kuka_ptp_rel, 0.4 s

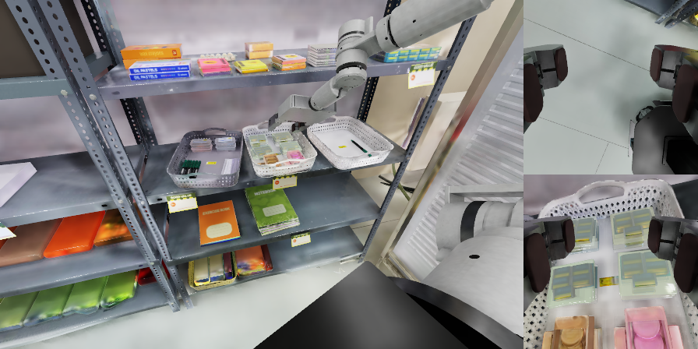R joints 52 58 98 87 -96 17 86, 729 -573 121, 76 -18 -63, -39 -89 -22, 93. L joints 30 52 98 107 -58 -138 150, 450 435 -68, 28 -2 -96, 1 -100 3, 102. Torso joints 169. Base. Head -33 38. Camera 46 -33 545, 67 -42 -61, -54 -84 -1

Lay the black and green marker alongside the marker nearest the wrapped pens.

R: PTP_REL {A1 4.63, A2 -2.53, A3 -6.83, A4 -1.02, A5 13.65, A6 0.92, A7 -19.21}
R: GRIP(92.5)
